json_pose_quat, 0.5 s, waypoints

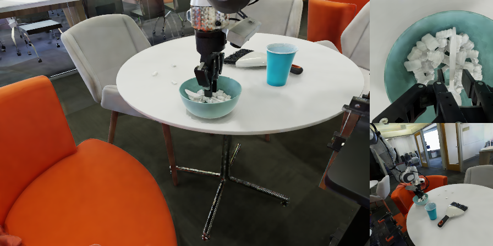R 539 134 62, -1 0 -100, -23 97 1, 30. Camera 175 601 372, 58 -57 -58, -73 -68 -7
{"arm": {"position": [0.539, 0.134, 0.062], "rotation": [0.007, 0.114, -0.993, -0.002], "gripper": 0.030}}

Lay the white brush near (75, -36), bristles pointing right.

{"arm": {"position": [0.543, 0.135, 0.088], "rotation": [0.006, 0.114, -0.994, -0.003], "gripper": 0.032}}
